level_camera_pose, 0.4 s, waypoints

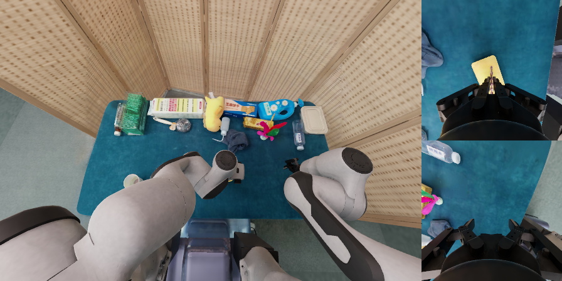R 354 681 90, 0 100 0, 25 0 -97, 85. L 56 797 112, 2 100 -2, -9 -2 -100, 8. Camera 853, 0 93 37, 100 0 0
R588670272500600500525500403085 L514699278502600498491498400008

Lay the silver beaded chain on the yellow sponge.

R588670272499600500525500403085 L513701279500600500491500400000
